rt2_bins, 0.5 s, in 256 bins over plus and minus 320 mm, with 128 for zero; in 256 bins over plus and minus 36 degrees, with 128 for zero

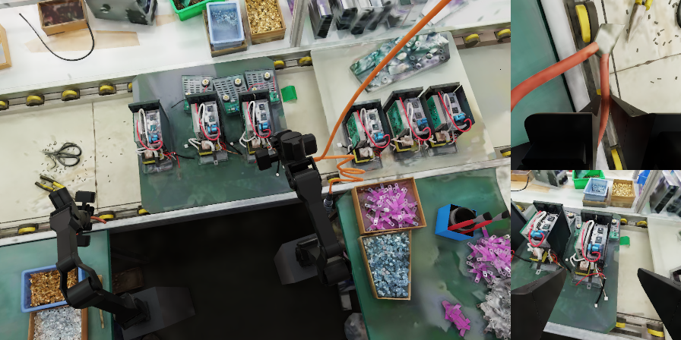R 350 -305 353, 75 -1 -66, 1 -100 2, 86. L 369 396 121, 24 8 -97, 91 -38 19, 8. Camera -48 -95 1468, 29 -9 -95, -31 -95 0

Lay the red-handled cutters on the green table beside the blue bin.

0 128 128 128 128 128 128 0 115 135 128 124 106 205 255
